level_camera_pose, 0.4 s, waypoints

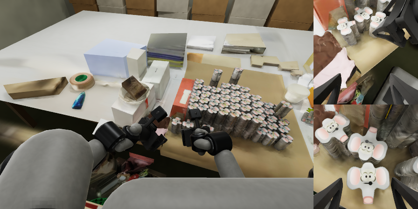R 151 590 384, -8 77 63, 99 -2 15, 66. L 8 523 339, 59 70 39, 56 -1 -83, 67. Base. Camera 645, 0 72 69, 100 1 0
R538648346492577563599498515066 L502631335559570539556499417067 B500500500

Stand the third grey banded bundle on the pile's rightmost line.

R537653348491577563599499515037 L502631335560570539556498417068
